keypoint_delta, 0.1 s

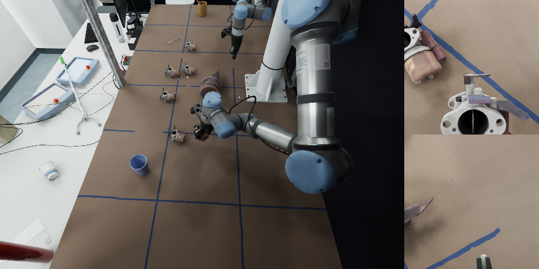R 213 894 1258, 0 100 0, 53 0 85, 7. L 0 936 631, -12 99 9, 81 5 58, 66. Camera 1017, -1 83 56, 100 1 0

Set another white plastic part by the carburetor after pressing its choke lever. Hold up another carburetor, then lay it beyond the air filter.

R473421472506501504499501494 L511457541425483517486479569
